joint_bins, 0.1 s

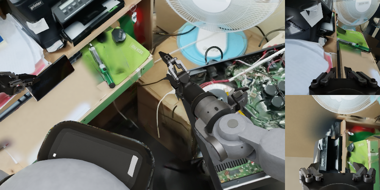R joints -161 -39 99 120 161 23 -5, 495 40 230, 64 70 -32, -11 -33 -94, 89. L joints 48 6 34 -93 -88 -15 27, 418 431 76, 68 -47 -56, -42 -88 22, 22. Camera -9 -58 1042, 44 14 -89, 30 -95 0

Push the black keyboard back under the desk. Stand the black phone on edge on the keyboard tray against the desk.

128 128 128 128 128 128 128 252 128 136 130 121 125 126 128 81
